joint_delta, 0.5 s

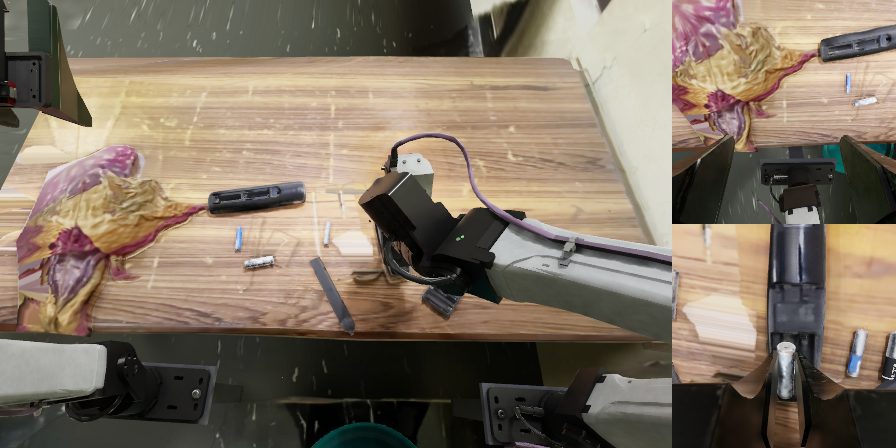R joints 52 89 48 -16 23 35, 247 -70 44, 61 15 -78, 19 -98 -4, 13. L joints 11 86 109 -86 6 9, 278 355 295, 46 -2 -89, 1 -100 3, 87. Camera 8 0 594, 44 5 -90, 6 -100 -2

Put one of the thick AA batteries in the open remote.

R505517500498496509487
